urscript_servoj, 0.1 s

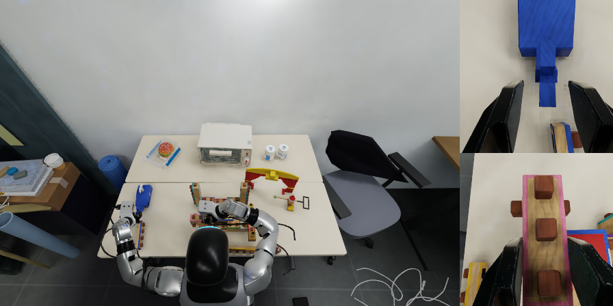R joints -80 -36 41 -14 55 67 33, 255 58 128, 1 70 -71, 100 -2 0, 31. L joints -24 64 22 17 -24 60 -34, 314 389 59, 71 2 -71, 2 -100 0, 37. Camera -111 -44 1030, 63 -2 -78, -2 -100 1
servoj([-1.3896, -0.6363, 0.7226, -0.2428, 0.9517, 1.1648, 0.5801]) # right
rq_move(158) # right
servoj([-0.4194, 1.1150, 0.3837, 0.2888, -0.4103, 1.0542, -0.5938]) # left
rq_move(140) # left

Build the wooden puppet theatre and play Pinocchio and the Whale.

servoj([-1.3665, -0.6402, 0.7456, -0.2405, 0.9512, 1.1805, 0.5768]) # right
rq_move(202) # right
